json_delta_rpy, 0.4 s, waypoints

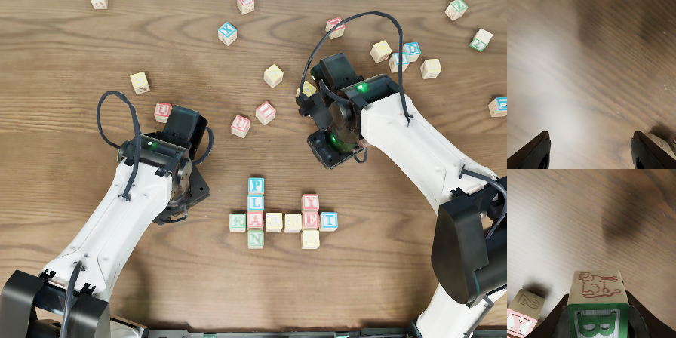R 347 -108 75, 6 2 -100, 54 -84 2, 30. L 250 170 86, 5 1 -100, 53 -84 2, 50. Camera 35 63 900, 32 -3 -95, -1 -100 3

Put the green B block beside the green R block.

{"right": {"position": {"x": -18.6, "y": 72.8, "z": 24.8}, "rotation": {"roll": 0.4, "pitch": -2.9, "yaw": 17.9}, "grip": 0.13}, "left": {"position": {"x": -3.1, "y": 80.7, "z": 22.1}, "rotation": {"roll": 1.4, "pitch": -1.2, "yaw": 15.6}}}
